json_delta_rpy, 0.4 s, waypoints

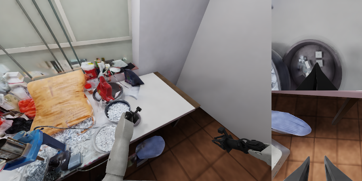R 400 -533 110, 47 27 -84, 50 -86 1, 30. L 602 74 72, 47 -29 -84, -67 -74 -12, 0. Base. Camera 159 58 833, 74 2 -67, 2 -100 -1

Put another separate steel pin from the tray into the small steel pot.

{"right": {"position": {"x": 0.1, "y": -0.3, "z": 0.2}, "rotation": {"roll": -0.1, "pitch": -0.1, "yaw": 0.0}}, "left": {"position": {"x": -5.3, "y": -6.5, "z": -1.9}, "rotation": {"roll": 2.8, "pitch": 1.2, "yaw": -8.5}, "grip": 0.13}}
